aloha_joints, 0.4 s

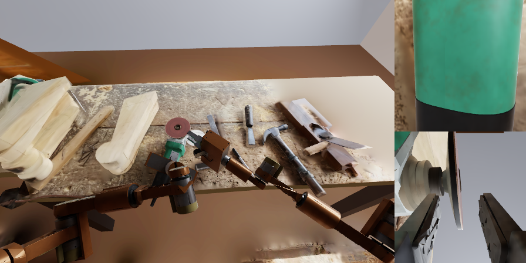R joints 144 -77 -129 -83 1 5 -58, 668 26 112, 64 77 1, 0 -1 100, 22. L joints 28 100 -31 -91 2 120 -54, 576 113 49, 48 25 -84, -22 -90 -39, 84. Base. Camera 256 1 682, 61 0 -79, 0 -100 0
[0.490, 1.742, -0.537, -1.583, 0.042, 2.089, -0.939, 1.00, 2.518, -1.345, -2.244, -1.451, 0.011, 0.091, -1.007, 0.26, 0.000, 0.000, 0.000]

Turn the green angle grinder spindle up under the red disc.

[0.449, 1.799, -0.540, -1.651, 0.040, 2.230, -0.941, 1.00, 2.411, -1.258, -2.215, -1.600, 0.018, 0.112, -1.010, 0.26, 0.000, 0.000, -0.001]
